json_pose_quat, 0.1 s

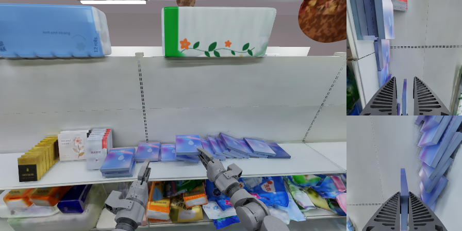R 458 -126 141, 93 36 -4, -3 -3 -100, 19. L 358 132 147, 99 -13 -3, 3 -1 100, 45. Base. Camera -109 25 649, 89 -2 -46, -2 -100 0
{"right": {"position": [0.458, -0.126, 0.141], "rotation": [0.569, -0.596, 0.404, -0.397], "gripper": 0.019}, "left": {"position": [0.358, 0.132, 0.147], "rotation": [0.523, 0.542, 0.472, 0.458], "gripper": 0.045}, "base": [0.000, 0.000, 0.000]}

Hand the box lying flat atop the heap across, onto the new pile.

{"right": {"position": [0.449, -0.075, 0.144], "rotation": [0.569, -0.594, 0.406, -0.398], "gripper": 0.000}, "left": {"position": [0.359, 0.128, 0.148], "rotation": [0.524, 0.542, 0.471, 0.458], "gripper": 0.046}, "base": [0.000, 0.000, -0.001]}
